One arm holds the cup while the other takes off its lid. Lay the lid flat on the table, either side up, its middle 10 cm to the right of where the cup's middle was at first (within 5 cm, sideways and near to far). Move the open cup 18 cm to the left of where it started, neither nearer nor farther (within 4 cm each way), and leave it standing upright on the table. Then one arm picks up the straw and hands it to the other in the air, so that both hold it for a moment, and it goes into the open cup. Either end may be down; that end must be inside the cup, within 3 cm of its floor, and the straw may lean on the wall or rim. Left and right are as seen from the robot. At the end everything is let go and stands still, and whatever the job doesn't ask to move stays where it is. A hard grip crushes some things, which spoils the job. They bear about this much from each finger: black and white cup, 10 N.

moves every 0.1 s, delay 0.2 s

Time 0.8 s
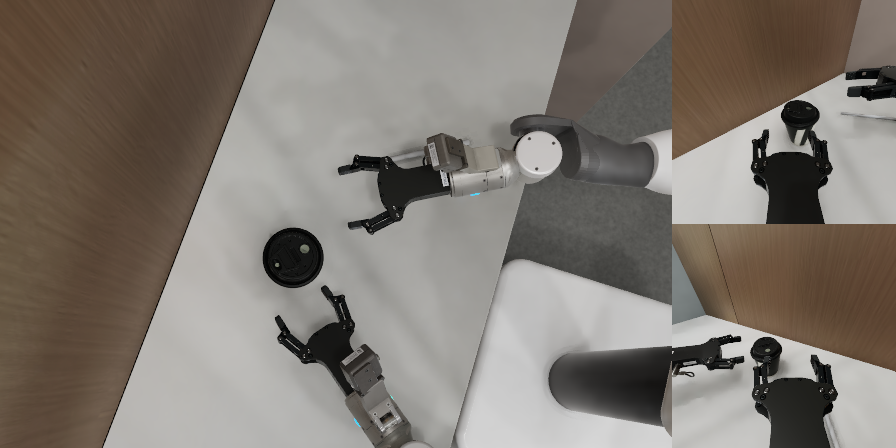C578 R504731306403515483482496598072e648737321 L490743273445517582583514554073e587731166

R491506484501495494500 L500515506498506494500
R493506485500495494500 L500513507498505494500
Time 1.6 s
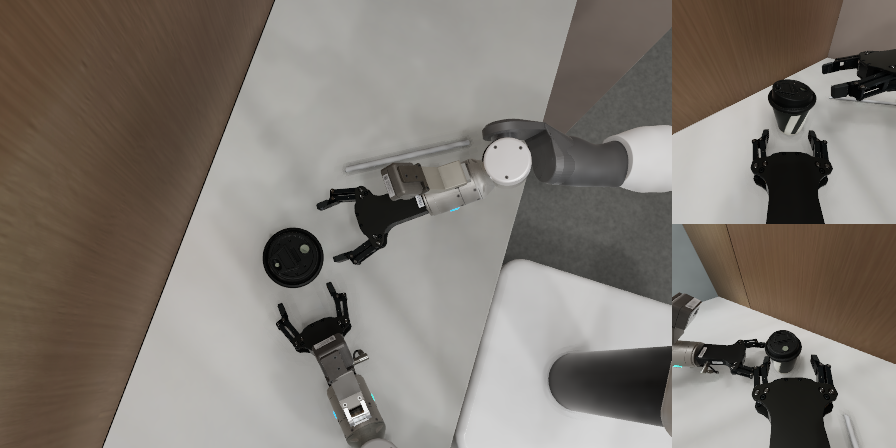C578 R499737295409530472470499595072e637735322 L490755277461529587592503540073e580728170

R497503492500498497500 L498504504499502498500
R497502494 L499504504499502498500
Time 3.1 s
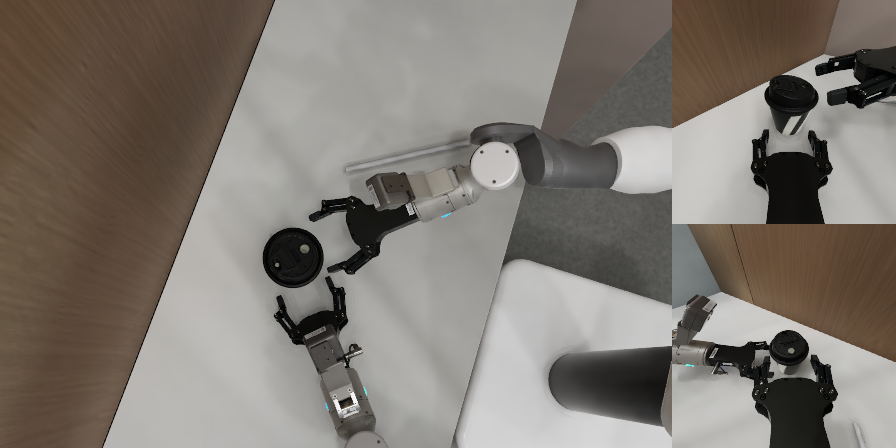C578 R496739291411534469467500594072e632733321 L490758280466532588593500536073e577727174

R490501497 L495504512
R492501498 L496503510
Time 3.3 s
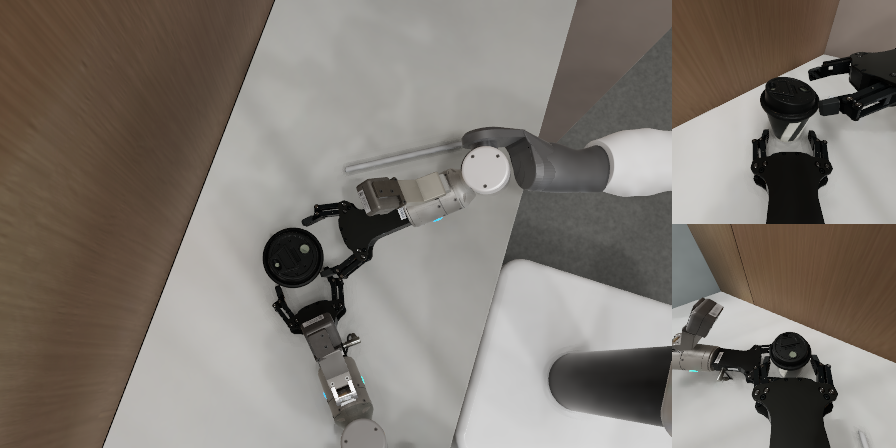C578 R493740290412535469467500594072e630733320 L489759284466532589593500536073e575727177

R495500499 L497502506
R496500499 L497502505
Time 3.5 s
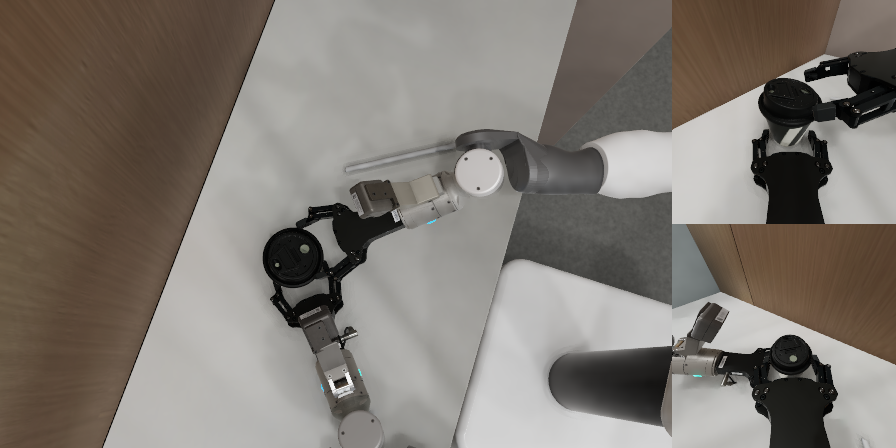C578 R491740289412535469467500594072e628732320 L488760286466532588593500536073e575727180

R495500499 L497502505
R494500498 L497502506
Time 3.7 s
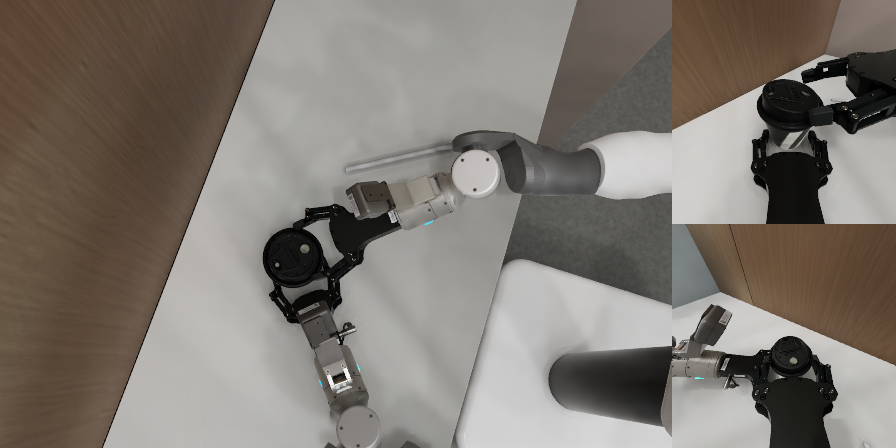C578 R490740289412535469467500594072e627732320 L488761288466532588593500536073e574726181

R494500499 L496502506
R495500499 L497502506
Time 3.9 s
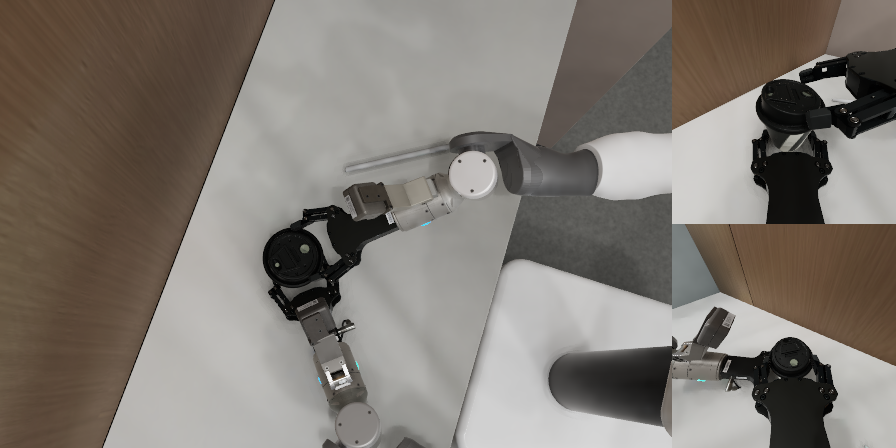C578 R489740289412535469467500594072e626732319 L487761289466532588593500536073e573726183

R497500500 L499500503501500500495
L499500500501500500495
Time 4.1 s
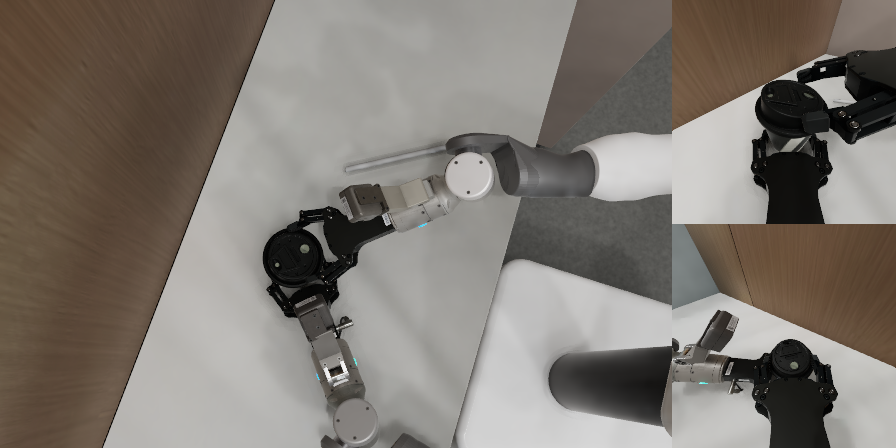C578 R488740288412535469467500594072e625732319 L487762290466532588593500536073e573726184

L499501499500499500494
L499500500500499500495
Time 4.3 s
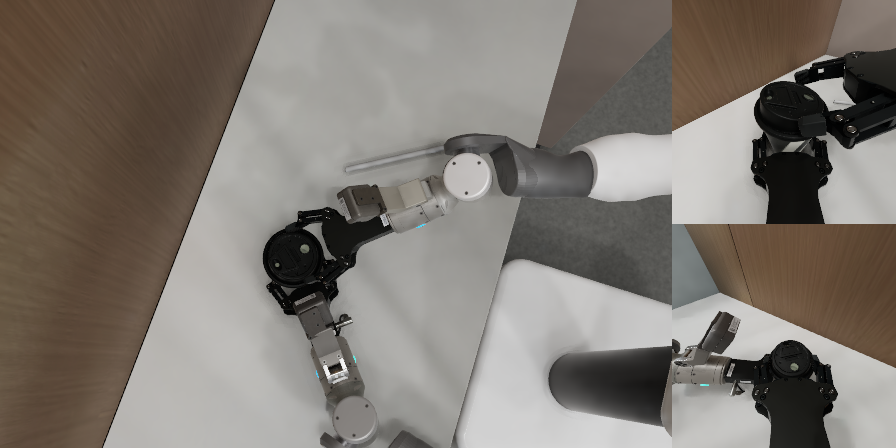C578 R488740288412535469467500594072e624732319 L487762291466531589593500536069e573726185

hold
hold
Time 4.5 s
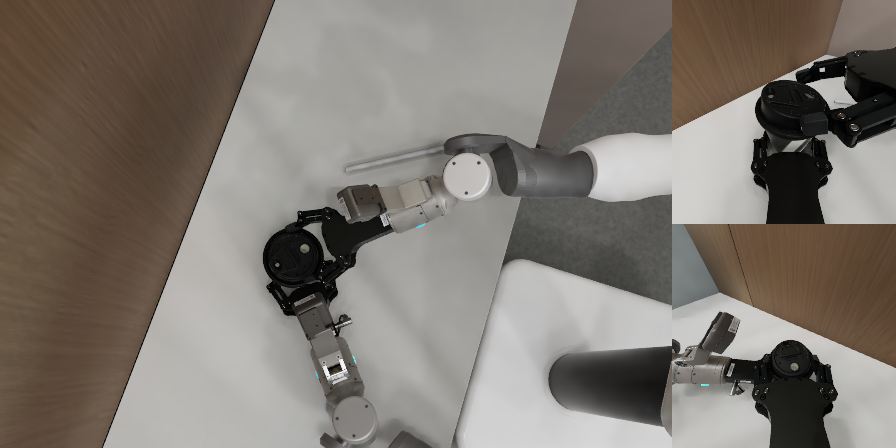C578 R488740288412535469467500594072e624731319 L486762291465531588593500537068e573726185

L500500499500500500507
hold
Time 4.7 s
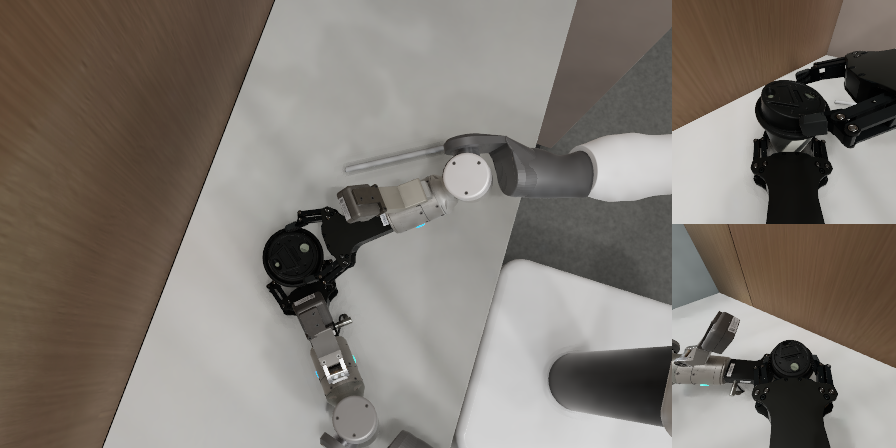C578 R488740288411535469467500594072e624731319 L486761291465531589593500537068e573726185

L500500500
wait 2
R500500500500500500473
R500500500500500500473
R500500500500500500478
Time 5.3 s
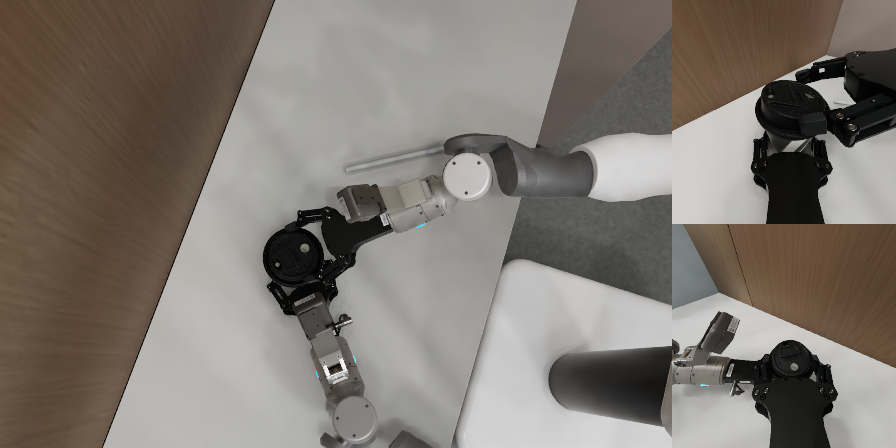C578 R488740288411535469467500594070e624731319 L486761291465531589593500537068e573726185

R500500500500500500479
R500500500500500500479
